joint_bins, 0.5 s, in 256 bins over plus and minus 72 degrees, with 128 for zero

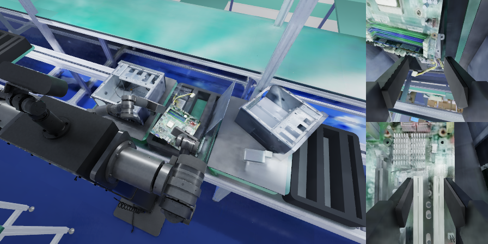R joints 93 -93 -90 -121 1 90 12, 387 -268 156, 56 5 -82, -16 -97 -17, 29. L joints -113 -113 165 -95 13 100 113, 450 -70 259, 53 -25 -81, 19 97 -18, 36. Camera -98 -430 1130, 49 19 -85, 37 -93 0

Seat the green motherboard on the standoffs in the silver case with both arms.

128 128 128 128 127 128 128 0 130 128 128 134 130 121 128 114
